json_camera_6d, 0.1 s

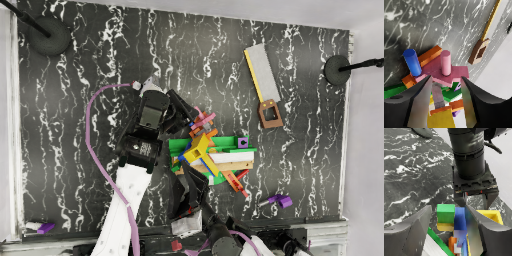R -38 110 569, -60 -78 -16, 76 -50 -42, 45. L -7 -40 640, 45 -44 78, 68 -39 -62, 37. Camera 723, 18 6 -98
{"right": {"position": [-0.038, 0.110, 0.569], "rotation": [-0.247, 0.376, -0.893, 0.761, -0.496, -0.419], "gripper": 0.045}, "left": {"position": [-0.007, -0.040, 0.640], "rotation": [-0.575, -0.808, -0.126, 0.682, -0.389, -0.619], "gripper": 0.037}}

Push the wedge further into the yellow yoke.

{"right": {"position": [-0.031, 0.122, 0.570], "rotation": [-0.226, 0.375, -0.899, 0.759, -0.510, -0.404], "gripper": 0.045}, "left": {"position": [-0.007, -0.040, 0.640], "rotation": [-0.575, -0.808, -0.126, 0.682, -0.389, -0.619], "gripper": 0.038}}
